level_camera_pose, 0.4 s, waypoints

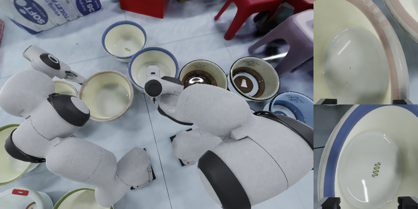R -21 704 341, -2 87 50, -4 -50 87, 53. L -477 738 354, 46 87 -19, -80 50 33, 53. Camera 926, 0 96 28, 100 0 0
R495676335498587550496450587053 L381684338546587481420550533053

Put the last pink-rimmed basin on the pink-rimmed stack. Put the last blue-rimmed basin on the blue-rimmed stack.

R494675348507593536519463591053 L379677334539590482418543537053
